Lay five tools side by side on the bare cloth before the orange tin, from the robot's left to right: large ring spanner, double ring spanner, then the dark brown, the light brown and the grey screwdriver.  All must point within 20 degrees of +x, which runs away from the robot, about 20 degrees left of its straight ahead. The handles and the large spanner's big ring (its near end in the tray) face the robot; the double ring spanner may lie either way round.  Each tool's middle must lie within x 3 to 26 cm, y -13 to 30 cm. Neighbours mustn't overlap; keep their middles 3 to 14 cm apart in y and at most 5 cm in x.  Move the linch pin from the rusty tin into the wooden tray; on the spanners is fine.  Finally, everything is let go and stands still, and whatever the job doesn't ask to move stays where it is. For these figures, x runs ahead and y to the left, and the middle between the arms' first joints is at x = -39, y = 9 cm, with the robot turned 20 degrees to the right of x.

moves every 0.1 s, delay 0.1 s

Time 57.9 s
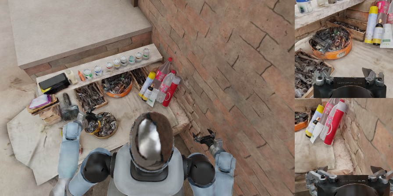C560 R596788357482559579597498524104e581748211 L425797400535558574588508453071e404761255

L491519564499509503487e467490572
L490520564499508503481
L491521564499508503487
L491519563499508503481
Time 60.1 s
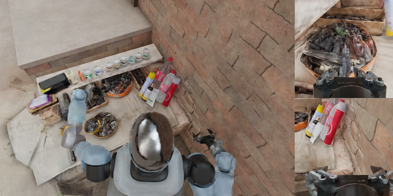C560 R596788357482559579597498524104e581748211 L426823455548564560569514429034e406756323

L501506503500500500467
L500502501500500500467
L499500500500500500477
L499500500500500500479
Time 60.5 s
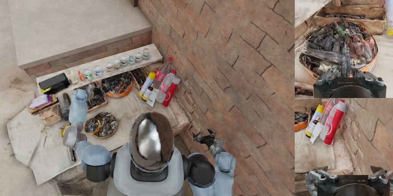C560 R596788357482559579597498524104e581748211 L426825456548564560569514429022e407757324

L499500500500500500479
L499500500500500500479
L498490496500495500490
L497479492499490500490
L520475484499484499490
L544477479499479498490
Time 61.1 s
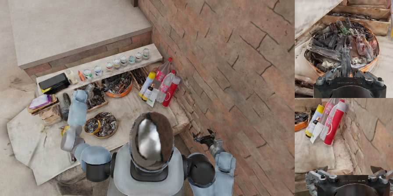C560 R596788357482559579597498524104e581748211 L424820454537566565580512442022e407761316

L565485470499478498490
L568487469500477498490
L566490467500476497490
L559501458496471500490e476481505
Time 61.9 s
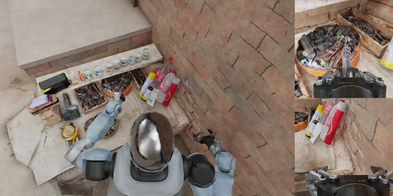C560 R596788357482559579597498524104e581748211 L464817434496567574600507498022e416772304

L585516441495484495490e564530493
L574514455497489495490
L548523469498489497490
L543534473498490497490e536509497
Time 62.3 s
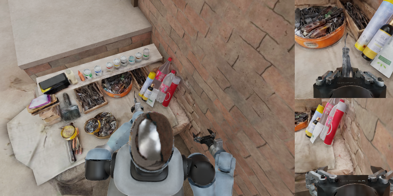C560 R596788357482559579597498524104e581748211 L490822417486570570598502517022e436781302

L524539482497492498490e521503501
L513536491498495499490
L502528498499496500490
L502523498
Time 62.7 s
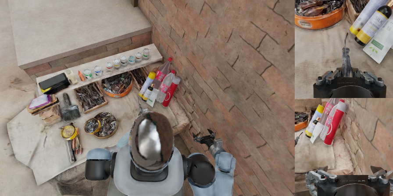C560 R596788357482559579597498524104e581748211 L499835411481572566596500527022e446783301

L500516499
L500511499e494498504
L500506499500500500514e493498506
L499501500500501500514
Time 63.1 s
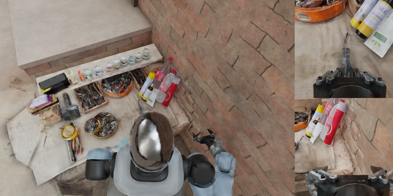C560 R596788357482559579597498524104e581748211 L500841410481573566596500528022e446783301

L500499501500500500513
hold
hold
hold
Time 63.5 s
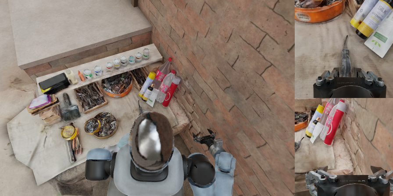C560 R596788357482559579597498524104e581748211 L500841410481573566596500528035e445783302

hold
L500488500500504500500
L500475500501508500500
L488458511502514499500
L479449520502518499500
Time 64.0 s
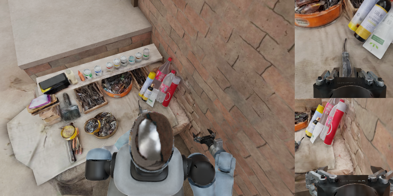C560 R596788357482559579597498524104e581748211 L499836410486573567598501520035e439781303

L461447534503519500495
L458453539503520499495
L448464543503520500495e423446525
L446471544503520500500e428437525
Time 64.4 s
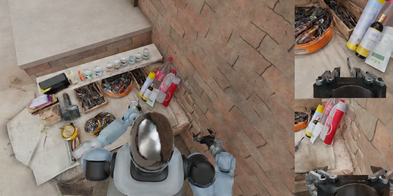C560 R596788357482559579597498524104e581748211 L483817424511572569599498487031e412767309

L441484546502520501500
L440494546501519501500
L437502545501518502500
L437504546501518502500e485460525
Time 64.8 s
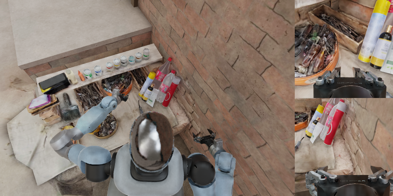C560 R596788357482559579597498524103e581748211 L463813442532569565590499457030e394746318

L442506541501516501500e496469528
L446504537501513501500
L460504526500509501500
L472503520500506501500
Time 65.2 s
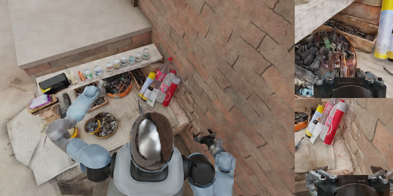C560 R596788357482559579597498524103e581748211 L447814454544569558580499439030e392737326

L486502510
L493501504
hold
hold
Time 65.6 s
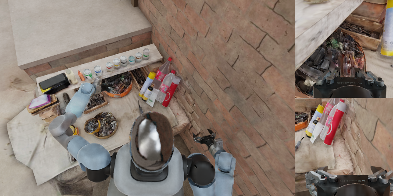C560 R596788357482559579597498524103e581748211 L441815457546569556577500437030e395736331

hold
L507506506
L512513511
L513517510
L506518508
L501515506
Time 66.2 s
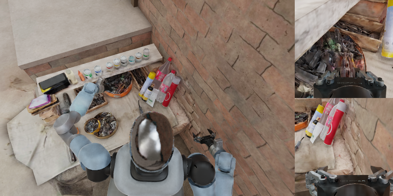C560 R596788357482559579597498524103e581748211 L446820461546569556577500436030e400738335

L501512504
L501510504
L502509504
L501506502500500500471
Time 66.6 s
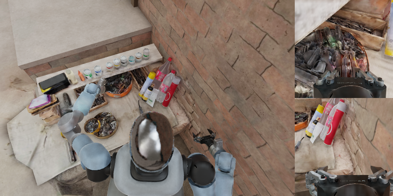C560 R596788357482559579597498524103e581748211 L447824463546569556577500436030e403740337

L499502501500500500471
L499501499500500500481
L499501499500499500482
L499501499500500500482
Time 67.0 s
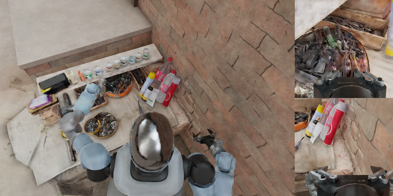C560 R596788357482559579597498524103e581748211 L447825463546569556577500436019e404740337

hold
hold
L498490497500493501490
L496478494500486501490
